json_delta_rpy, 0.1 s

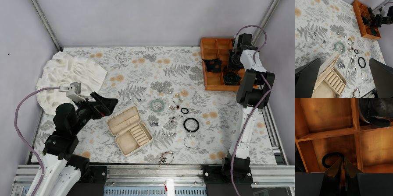R 557 -423 35, 49 -9 -87, -18 -98 0, 4. L 235 188 244, 87 -44 -20, -23 -73 64, 92. Camera -180 10 971, 51 2 -86, 1 -100 -2

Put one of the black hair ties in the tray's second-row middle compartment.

{"right": {"position": {"x": 0.0, "y": 0.3, "z": 0.7}, "rotation": {"roll": 0.2, "pitch": -0.1, "yaw": 0.3}, "grip": 0.18}}
